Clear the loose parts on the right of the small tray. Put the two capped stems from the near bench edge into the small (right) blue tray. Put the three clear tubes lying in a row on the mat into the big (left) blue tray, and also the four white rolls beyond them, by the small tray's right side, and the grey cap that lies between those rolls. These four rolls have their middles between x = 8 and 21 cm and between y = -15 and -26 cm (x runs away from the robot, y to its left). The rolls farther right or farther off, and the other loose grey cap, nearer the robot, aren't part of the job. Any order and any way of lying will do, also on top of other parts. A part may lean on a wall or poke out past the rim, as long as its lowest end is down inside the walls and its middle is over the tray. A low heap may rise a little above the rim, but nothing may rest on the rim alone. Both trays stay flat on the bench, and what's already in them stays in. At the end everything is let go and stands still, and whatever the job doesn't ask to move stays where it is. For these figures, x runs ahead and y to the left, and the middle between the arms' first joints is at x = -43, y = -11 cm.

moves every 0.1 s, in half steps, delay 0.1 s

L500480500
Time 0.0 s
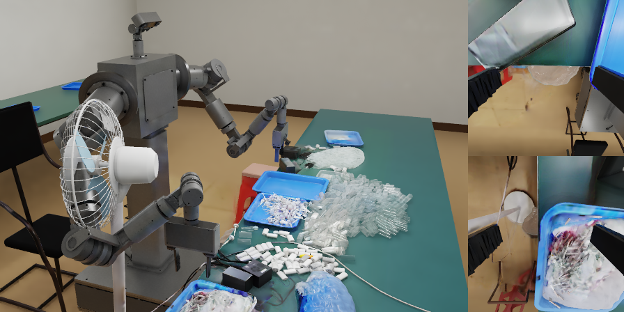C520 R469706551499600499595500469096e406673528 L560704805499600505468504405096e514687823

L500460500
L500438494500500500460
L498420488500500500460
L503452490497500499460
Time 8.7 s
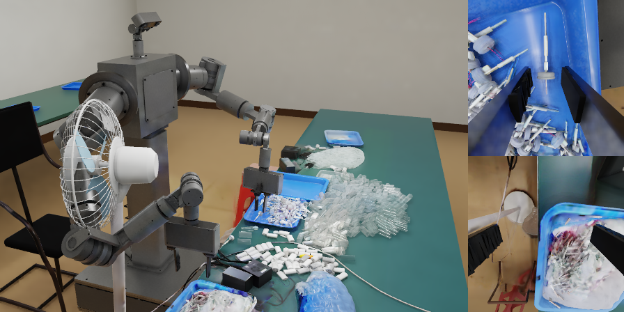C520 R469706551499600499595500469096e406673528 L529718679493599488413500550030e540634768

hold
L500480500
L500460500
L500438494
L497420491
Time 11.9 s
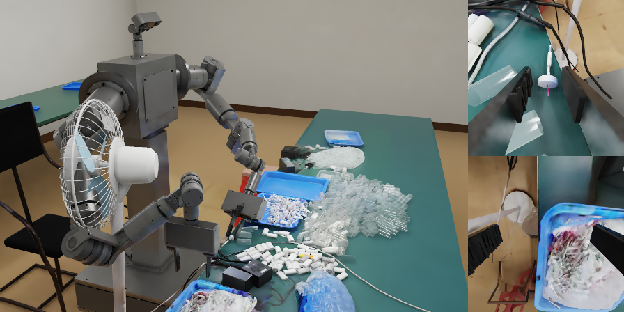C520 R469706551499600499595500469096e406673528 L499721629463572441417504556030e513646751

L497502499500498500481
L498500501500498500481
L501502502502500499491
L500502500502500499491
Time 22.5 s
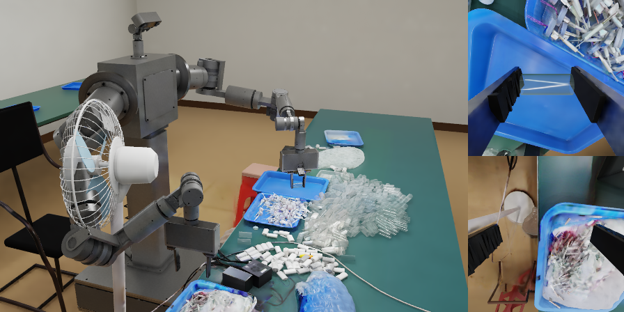C520 R469706551499600499595500469096e406673528 L575708723500599511401502485049e557619790

L513502536e509496524
L502500506
hold
hold
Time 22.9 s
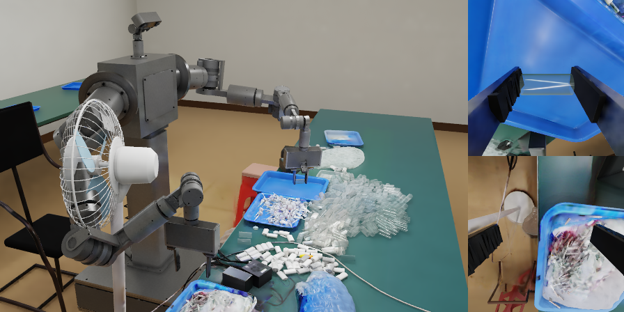C520 R469706551499600499595500469096e406673528 L578708732498599514401500483049e559618797

hold
L500512500
L500524500
L500526500
L500526500
L498528501
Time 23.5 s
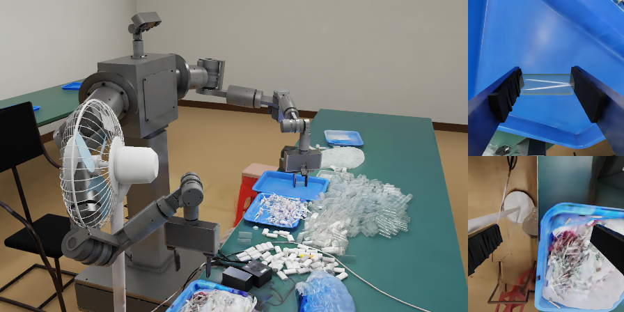C520 R469706551499600499595500469096e406673528 L578713732498599514401500483049e559620796

L498528501
L500528500
L500518500
L498512501
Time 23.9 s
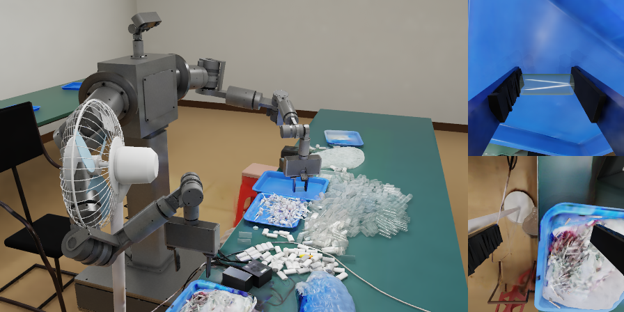C520 R469706551499600499595500469096e406673528 L578718732498599514401500483049e558623795

L500514500
L500510500500500500514
L498504501500500500510
L500500500
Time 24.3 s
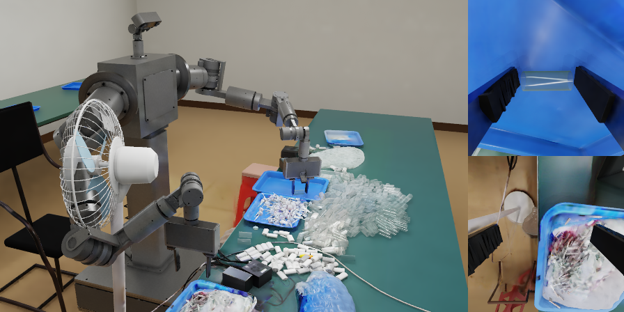C520 R469706551499600499595500469096e406673528 L578721732498599514401500483059e557624795

hold
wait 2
L500480500
L500460500
L499436496
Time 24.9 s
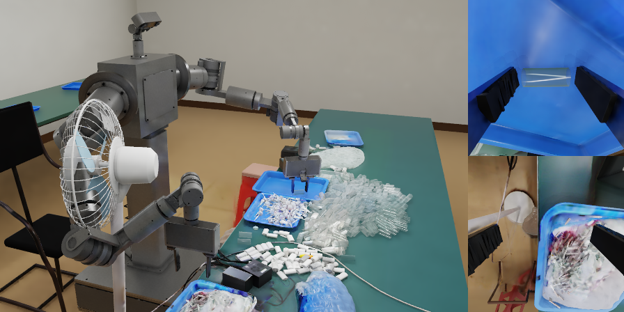C520 R469706551499600499595500469096e406673528 L578718732498599514401500484059e558622796

L495420491
L486410473489504500500
L476404458481508500500
L487446477489504500500
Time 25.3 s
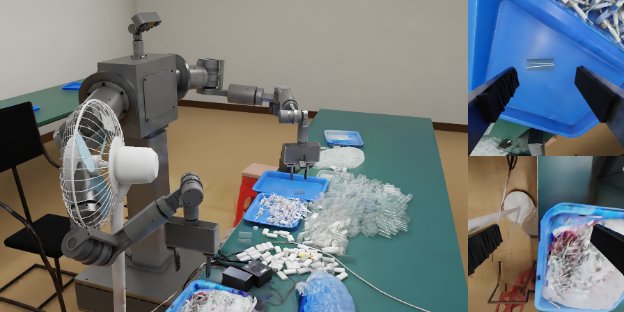C520 R469706551499600499595500469096e406673528 L575700728498600509401499486059e560614798

L501490496
hold
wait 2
L498502482497502499500e496506489
L489510429490508495500e486520461
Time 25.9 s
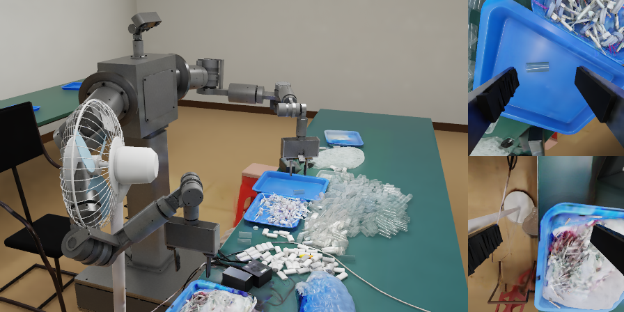C520 R469706551499600499595500469096e406673528 L574696725499600506401499487059e560613797

L471520368480514492500e469542426
L443530319472518493500e449562399
L411536290466522495500e428576384
L379538282466522500500e405584379
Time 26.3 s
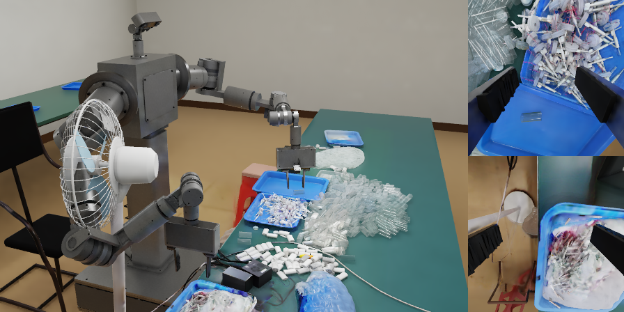C520 R469706551499600499595500469096e406673528 L566700692504599487400504498059e551623781

L350538292467520503500e386586384
L333538316468518505500e375580401
L330536347471514508500e375570418
L344532386480510509500e383554436
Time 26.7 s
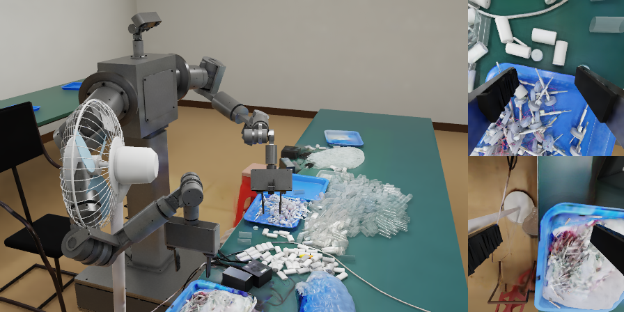C520 R469706551499600499595500469096e406673528 L535708649499592462401504511059e528640759

L375526424486508509500e405536456
L423516458492504507500e442520476
L471506485e480504490
L493500498
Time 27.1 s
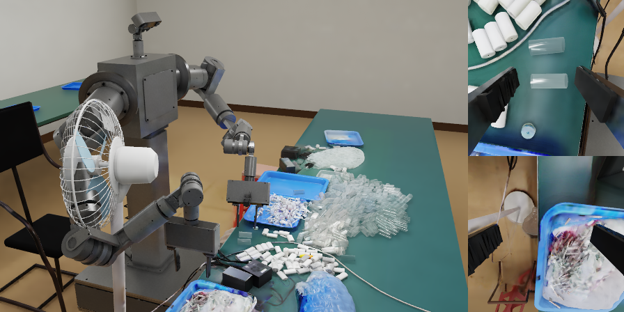C520 R469706551499600499595500469096e406673528 L513713634493588454401500516059e511647750

hold
hold
hold
L502514499
L500524500
